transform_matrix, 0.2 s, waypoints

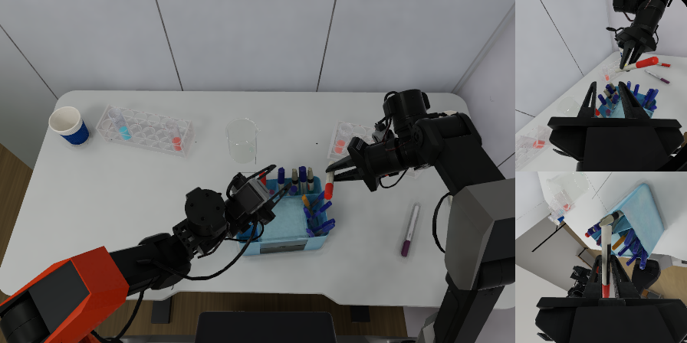R 336 -144 193, 6 74 -67, -58 -52 -62, 13. L 307 -33 228, 69 -72 -8, -71 -65 -26, 37. Camera 5 -5 853, 45 1 -89, 1 -100 -1
right matrix: 0.811 -0.582 0.055 0.336 -0.427 -0.525 0.737 -0.144 -0.400 -0.621 -0.674 0.193; gripper: 0.013
left matrix: -0.133 -0.712 0.689 0.307 -0.237 -0.652 -0.720 -0.033 0.962 -0.259 -0.082 0.228; gripper: 0.037

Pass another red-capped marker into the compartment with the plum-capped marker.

right matrix: 0.758 -0.646 0.087 0.354 -0.429 -0.394 0.813 -0.129 -0.491 -0.654 -0.576 0.215; gripper: 0.000
left matrix: -0.289 -0.678 0.676 0.294 -0.227 -0.637 -0.737 -0.050 0.930 -0.366 0.030 0.241
